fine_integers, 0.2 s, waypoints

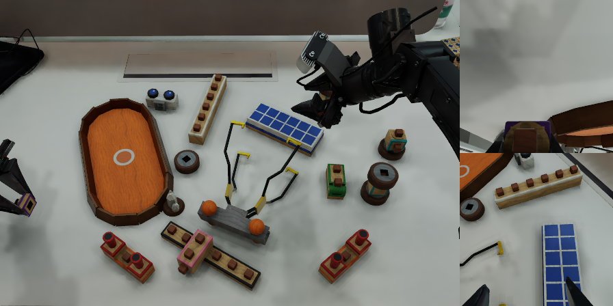R 536 -124 162, 39 66 -65, 88 -48 5, 56. L 380 380 64, -9 -50 -86, 98 -18 0, 31. Camera -1 3 698, 61 1 -79, 0 -100 -2
53566,-12442,16191,-21677,-13217,-10414,5621,38016,37966,6357,21144,17530,-5697,3067

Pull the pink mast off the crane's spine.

50192,-9381,18140,-21360,-15968,-10095,5602,37925,38013,6460,21163,17520,-5691,1890
